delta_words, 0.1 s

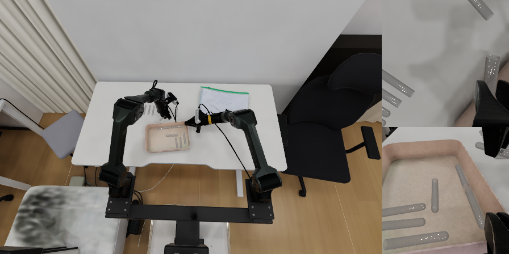R -35 1052 580, -94 35 2, 3 1 100, 4. L -168 1035 621, 3 100 1, 63 -1 -78, 12. Camera 1106, -1 88 47, 100 1 0

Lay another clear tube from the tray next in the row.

R right 2 down 8 near 2 tipright 2 close 1 L left 23 down 1 away 21 tipnear 1 ccw 13 tipleft 1 close 12
